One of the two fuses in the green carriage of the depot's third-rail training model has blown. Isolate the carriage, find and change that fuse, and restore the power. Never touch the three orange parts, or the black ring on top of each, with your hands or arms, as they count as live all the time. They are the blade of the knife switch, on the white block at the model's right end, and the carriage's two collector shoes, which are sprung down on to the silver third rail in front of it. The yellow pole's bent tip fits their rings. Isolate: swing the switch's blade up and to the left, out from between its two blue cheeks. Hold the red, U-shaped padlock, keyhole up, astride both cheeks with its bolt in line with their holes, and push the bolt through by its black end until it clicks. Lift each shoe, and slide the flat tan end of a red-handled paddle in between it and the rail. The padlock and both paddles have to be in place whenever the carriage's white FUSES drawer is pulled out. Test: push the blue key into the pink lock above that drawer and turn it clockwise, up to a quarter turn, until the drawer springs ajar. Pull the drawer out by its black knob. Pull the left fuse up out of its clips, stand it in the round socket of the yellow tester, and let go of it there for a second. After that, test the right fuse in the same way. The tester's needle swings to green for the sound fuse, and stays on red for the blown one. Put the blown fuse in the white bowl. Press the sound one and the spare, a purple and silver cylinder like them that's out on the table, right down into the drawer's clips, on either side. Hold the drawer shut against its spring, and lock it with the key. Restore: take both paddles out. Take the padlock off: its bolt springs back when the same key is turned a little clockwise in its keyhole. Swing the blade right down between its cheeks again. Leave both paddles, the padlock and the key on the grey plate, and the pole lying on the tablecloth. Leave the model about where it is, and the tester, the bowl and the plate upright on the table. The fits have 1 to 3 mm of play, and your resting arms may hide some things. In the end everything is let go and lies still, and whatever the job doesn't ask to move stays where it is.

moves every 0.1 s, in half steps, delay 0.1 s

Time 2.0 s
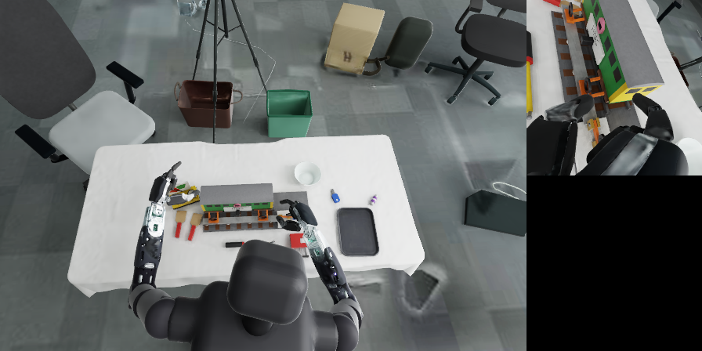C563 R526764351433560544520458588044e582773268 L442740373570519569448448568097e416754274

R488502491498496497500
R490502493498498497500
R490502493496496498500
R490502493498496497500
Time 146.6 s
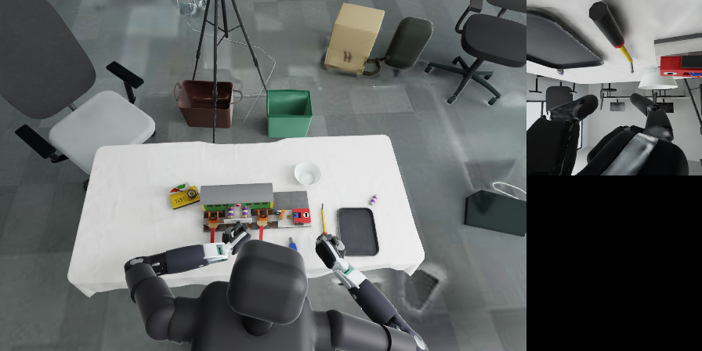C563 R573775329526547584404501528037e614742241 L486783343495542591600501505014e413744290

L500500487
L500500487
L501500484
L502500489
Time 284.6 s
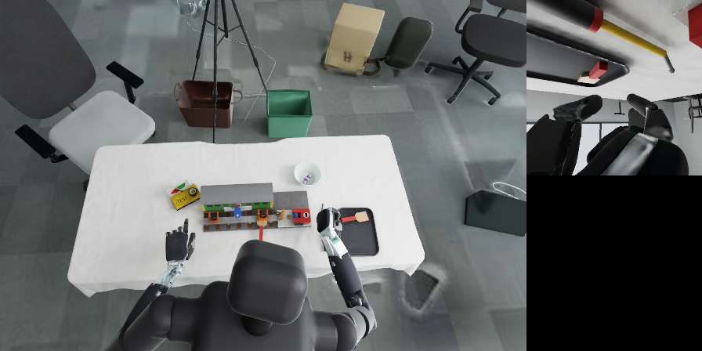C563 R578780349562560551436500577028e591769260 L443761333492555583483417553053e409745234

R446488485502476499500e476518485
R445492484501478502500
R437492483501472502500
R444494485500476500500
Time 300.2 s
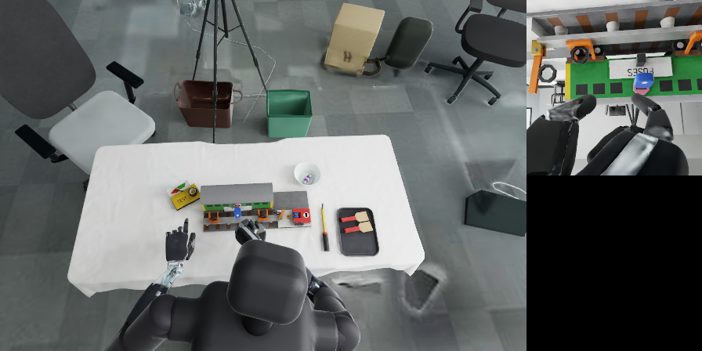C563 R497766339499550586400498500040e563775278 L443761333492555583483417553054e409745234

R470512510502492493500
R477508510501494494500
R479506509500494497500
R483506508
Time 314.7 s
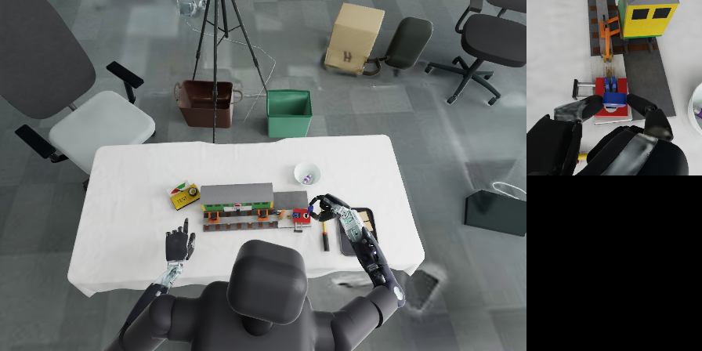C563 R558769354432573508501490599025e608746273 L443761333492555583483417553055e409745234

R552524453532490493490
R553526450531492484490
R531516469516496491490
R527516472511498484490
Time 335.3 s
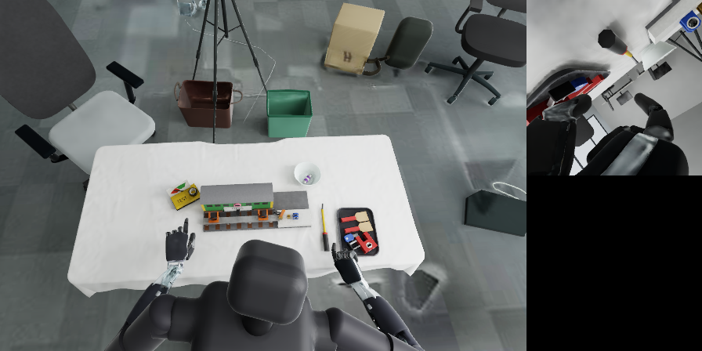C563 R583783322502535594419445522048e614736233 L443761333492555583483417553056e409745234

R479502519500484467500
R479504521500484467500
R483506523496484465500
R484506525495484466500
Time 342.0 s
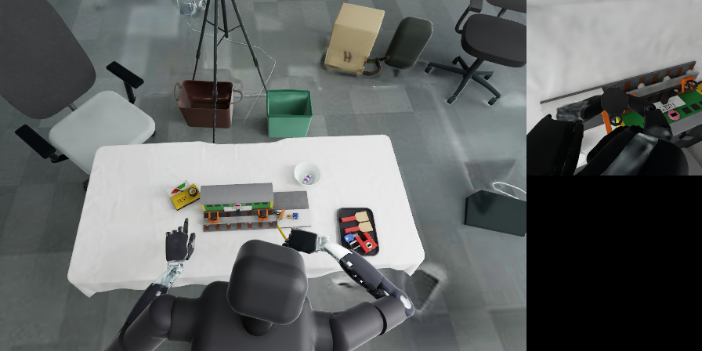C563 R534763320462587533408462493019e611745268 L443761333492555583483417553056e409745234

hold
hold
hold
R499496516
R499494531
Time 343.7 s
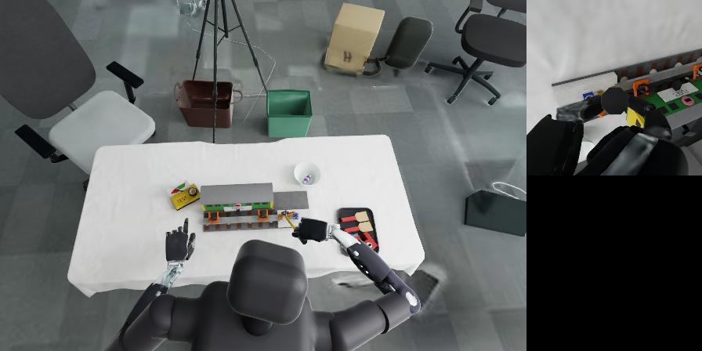C563 R543763329461586533408462493019e613738270 L443761333492555583483417553056e409745234

R512508503
R511508502
R511510502
R508508501
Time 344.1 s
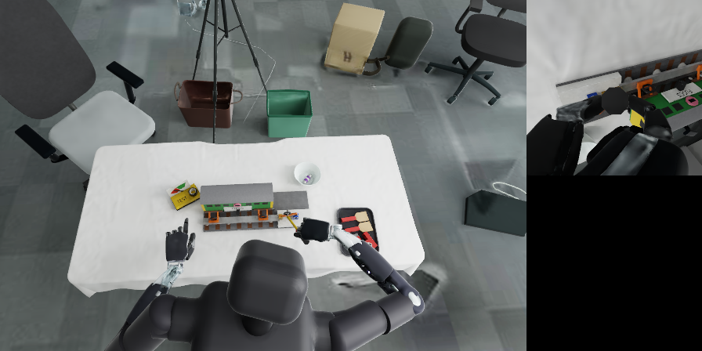C563 R545764329462586533408462493019e615735270 L443761333492555583483417553056e409745234

R504504499e504486502
Re504486502
hold
hold
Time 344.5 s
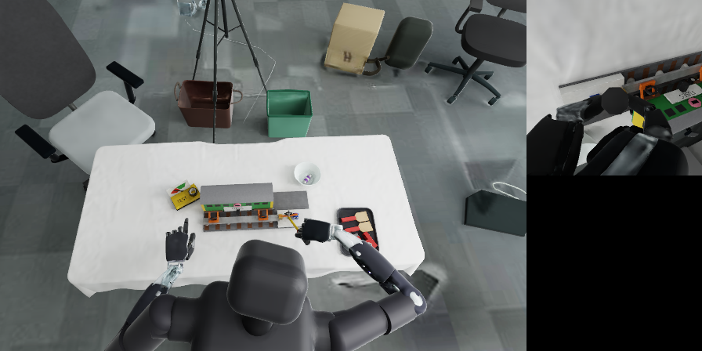C563 R546765329462587533408462493019e615734270 L443761333492555583483417553056e409745234

hold
R503504500
R506508501
R506510501
R506510501
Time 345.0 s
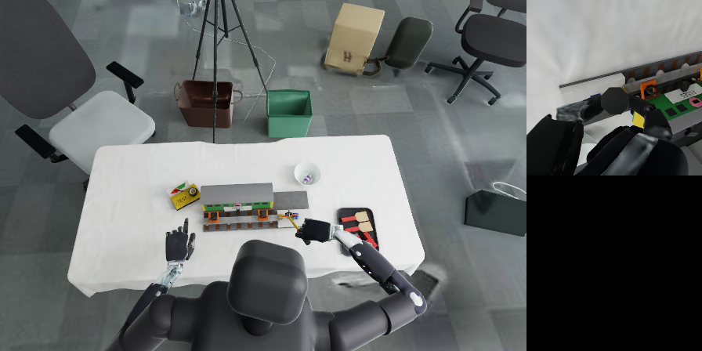C563 R546766329462586533408462493019e615734269 L443761333492555583483417553056e409745234

R504508499
R502508499e502486503
R502508499e504484505
R503506500
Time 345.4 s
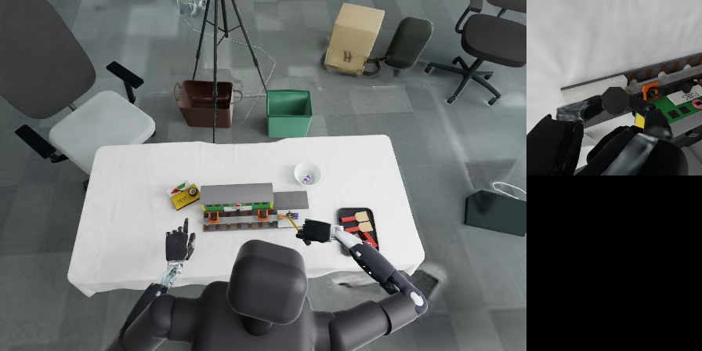C563 R547767329461586533408462493019e616733269 L443761333492555583483417553056e409745234

R503506500
R500500500
hold
hold
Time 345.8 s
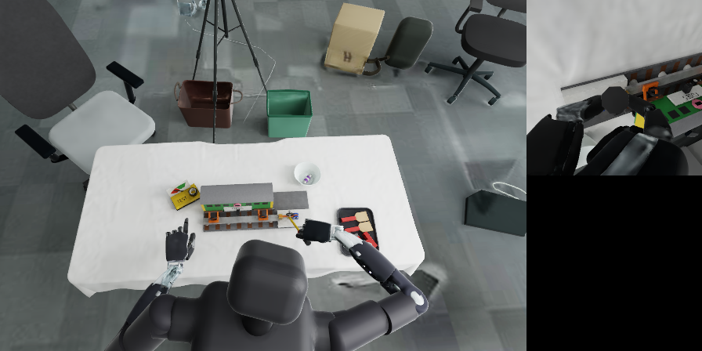C563 R547767329462586533408462493019e616732270 L443761333492555583483417553056e409745234

hold
hold
R500496493
R498490487
R497494477
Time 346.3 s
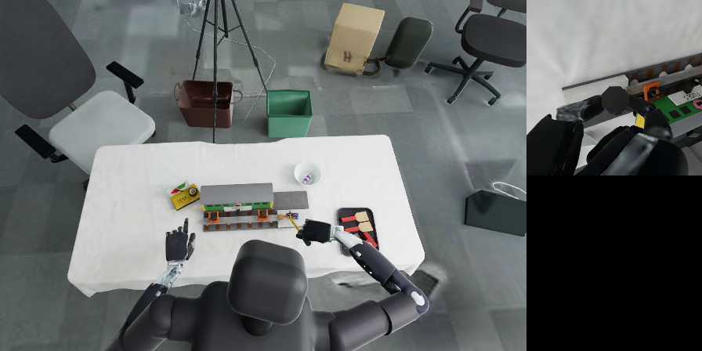C563 R547767329462587533408462493019e616732269 L443761333492555583483417553056e409745234

R499502473
R501504474
R499502486
R499500488
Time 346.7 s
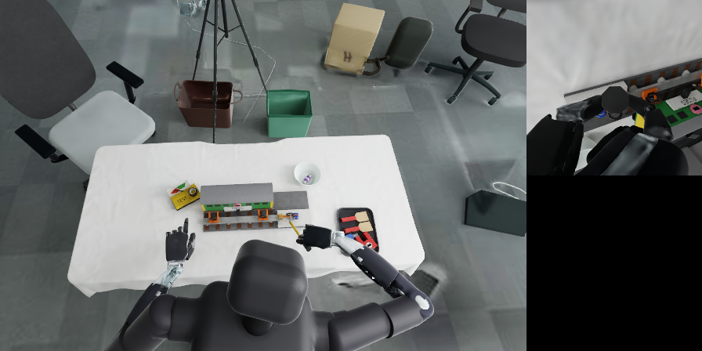C563 R547767324463587533408463493019e617729266 L443761333492555583483417553056e409745234

R498500487
R499502486
R499502486
R499502486
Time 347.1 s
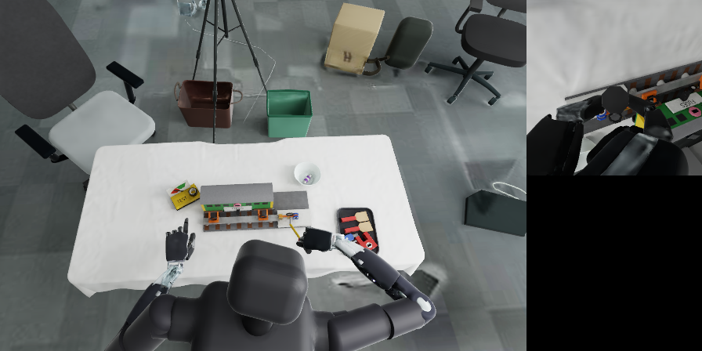C563 R547768322463587533408463494019e618728265 L443761333492555583483417553056e409745234

R499500486
R500500490
R499500496
hold
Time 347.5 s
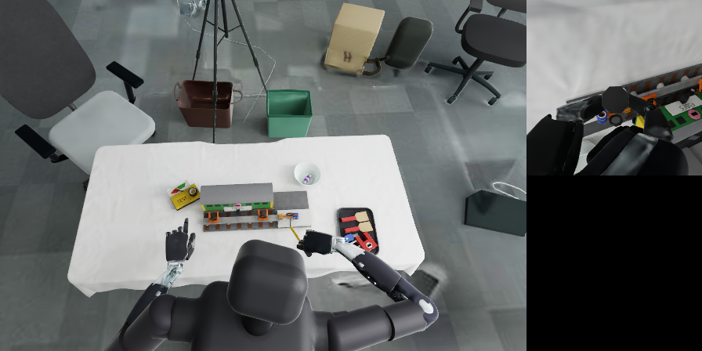C563 R547768320463587533407463494019e619726262 L443761333492555583483417553056e409745234

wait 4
R516506485516504498490
R534514469532508499490
R543526470532508493490
R544532482532508489490
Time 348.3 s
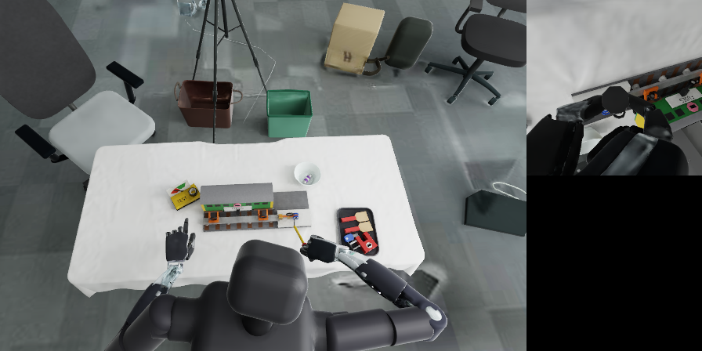C563 R553770316466579551407466490019e620720257 L443761333492555583483417553056e409745234

R540540503532508489490
R538546517530508487490
R539546531529508485490
R541544537528506484490
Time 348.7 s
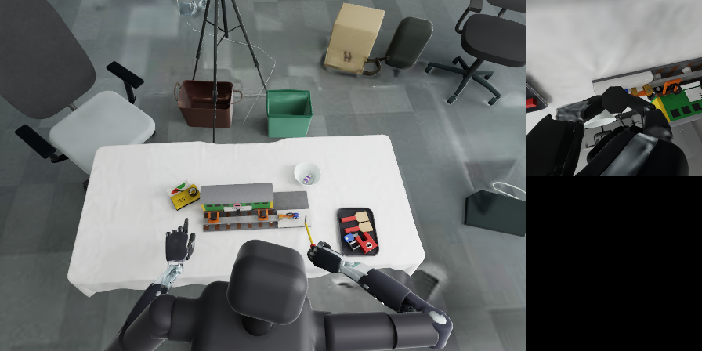C563 R561778319476566571403478488019e621718254 L443761333492555583483417553056e409745234

R527530525517504490490
R527526529516506491490
R538528544522506486490
R535526539519506486490
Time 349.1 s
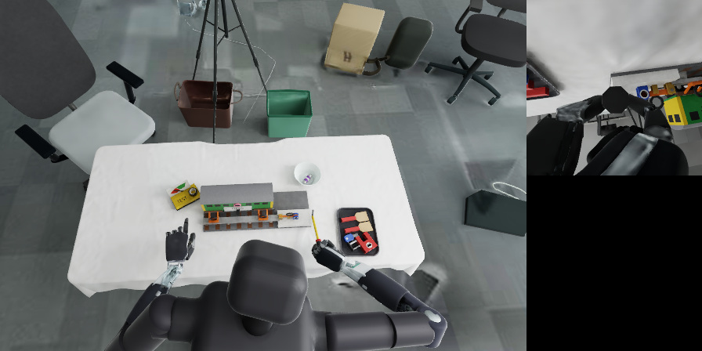C563 R567784326484556581401489488019e620724255 L443761333492555583483417553056e409745234

R529526535516506488490
R529528535514504489490
R527526532513504490490
R518516524510504493490
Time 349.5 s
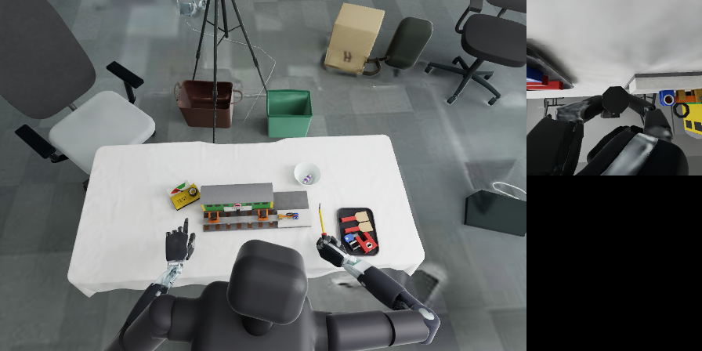C563 R573789333491548587400498490019e619729257 L443761333492555583483417553056e409745234

R510520513
R505524506
R502522503
R502518503
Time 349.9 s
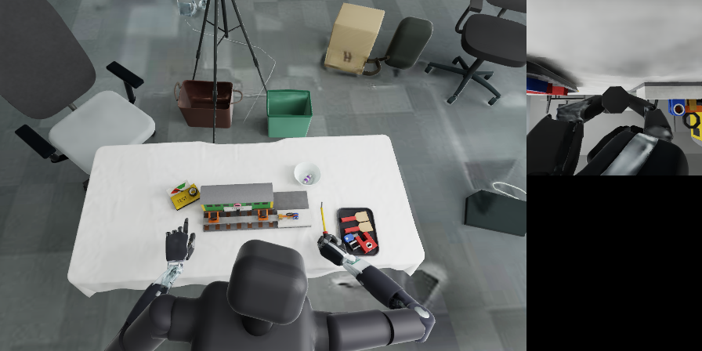C563 R574793335492547588400500491019e618733258 L443761333492555583483417553056e409745234

R502514503
R501512502
R501510502
R501512502
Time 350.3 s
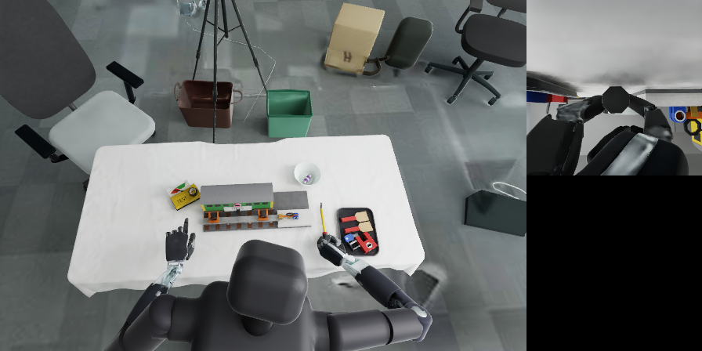C563 R574796335492547588400500491019e617735258 L443761333492555583483417553056e409745234

R501514502
R501508502
R501504502502500499527
R501502502502500499527
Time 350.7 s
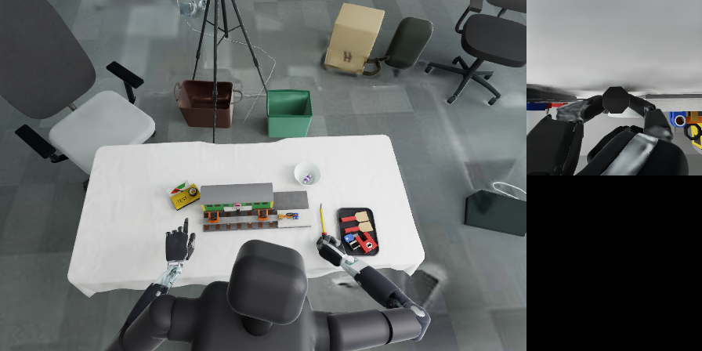C563 R574797335492546588400500491019e617736258 L443761333492555583483417553056e409745234

R503502500500500500516
R503502500500500500505
hold
hold
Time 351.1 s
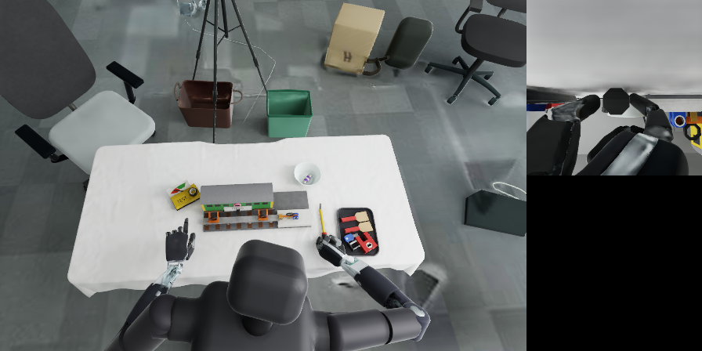C563 R574797335492546589400500491032e617735258 L443761333492555583483417553057e409745234

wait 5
R500466500
R502434499
R522416486506506501540
R539418473508510501540
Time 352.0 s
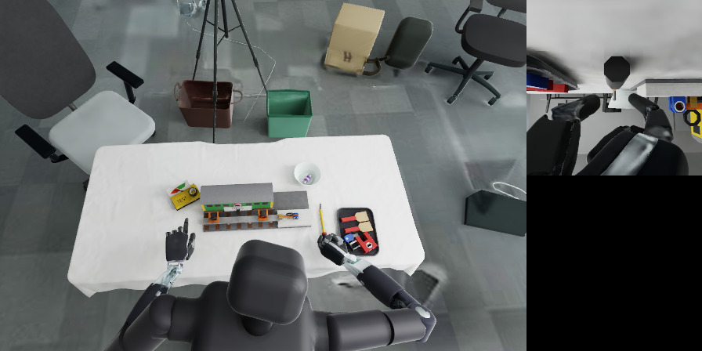C563 R575789335493545589400500492042e619729257 L443761333492555583483417553057e409745234

R547422462499500498521
R547422459492492496506
R527452477496494495500
R507486492
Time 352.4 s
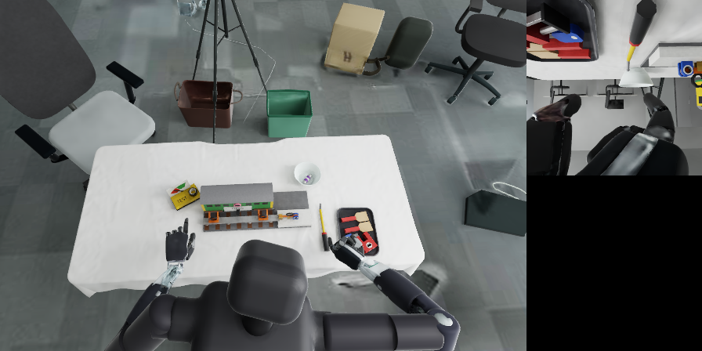C563 R584773328493545589400500492070e620708252 L443761333492555583483417553057e409745234

hold
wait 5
R524500482
R547500462
R543504467
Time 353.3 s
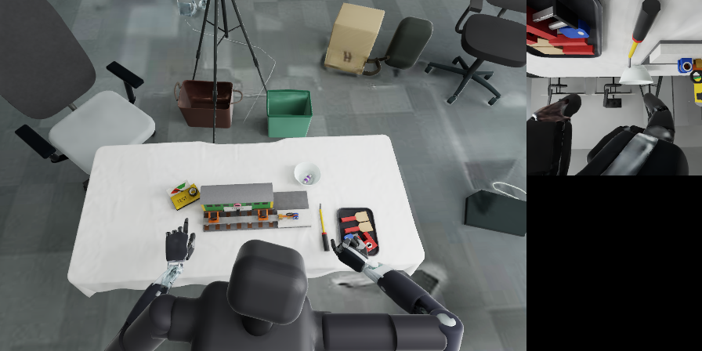C563 R587772325491544589400500491070e620703252 L443761333492555583483417553057e409745234

R543504470
R543502467
R543504470
R525504483
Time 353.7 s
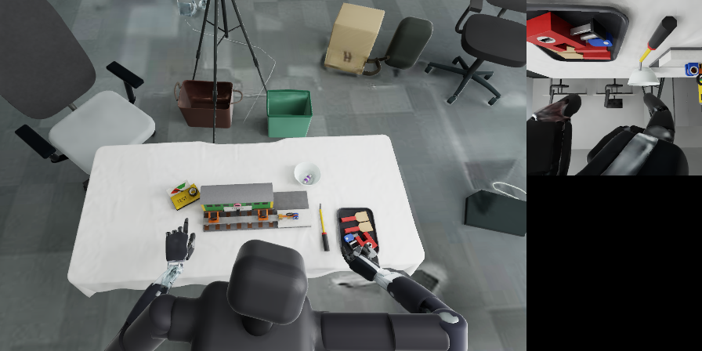C563 R596772318492545589400500491070e618695252 L443761333492555583483417553057e409745234

R522502486
R522500483
R524500485
R519502488
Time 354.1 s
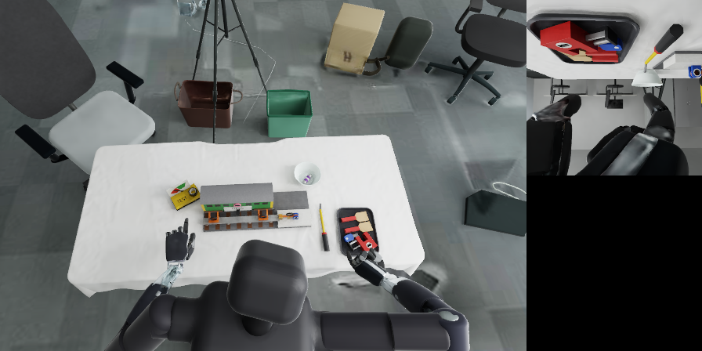C563 R599772315492545589400500491070e617692252 L443761333492555583483417553057e409745234

R516502491
R514500492
R514500492
R514500492
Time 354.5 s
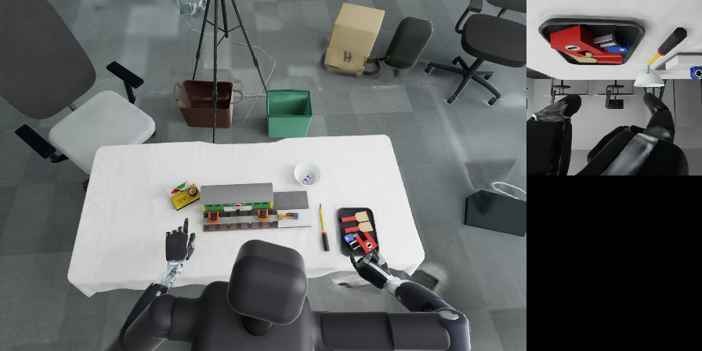C563 R602772313492545589400500491070e616691252 L443761333492555583483417553057e409745234

R512502493
R509502496
R506500498
R504500499
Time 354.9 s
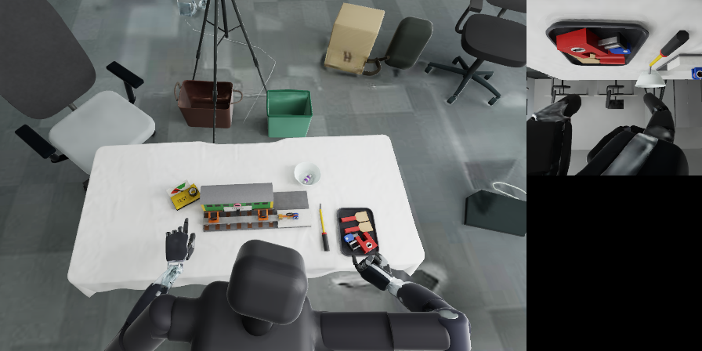C563 R603772312492545589400500491070e616690252 L443761333492555583483417553057e409745234

hold
hold
hold
hold
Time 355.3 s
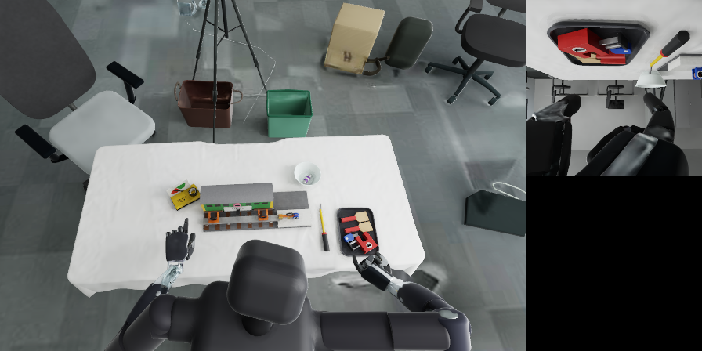C563 R604772312492545589400501491070e616690252 L443761333492555583483417553057e409745234

hold
hold
hold
hold
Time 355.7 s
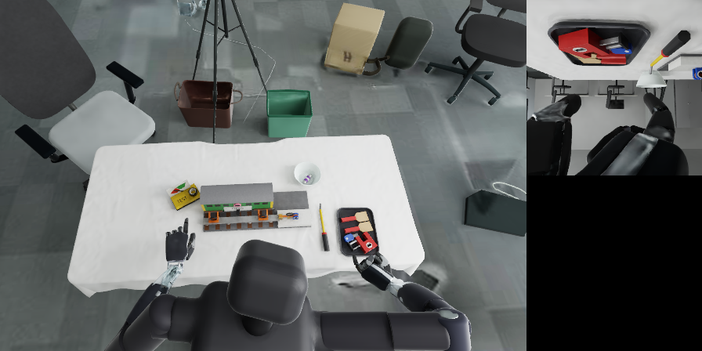C563 R604772312492545589400501491070e616690252 L443761333492555583483417553057e409745234

hold
hold
hold
hold
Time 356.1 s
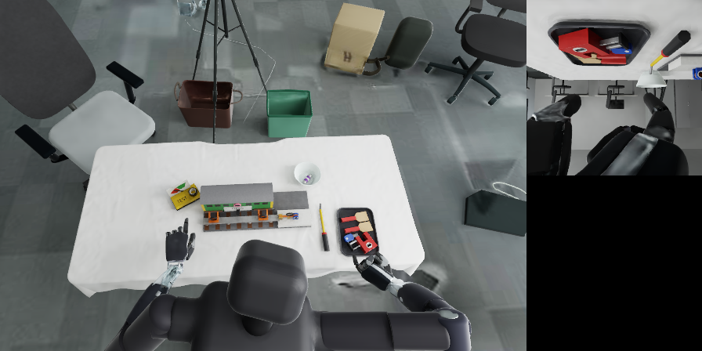C563 R604772312492545589400501491070e616690252 L443761333492555583483417553057e409745234

done
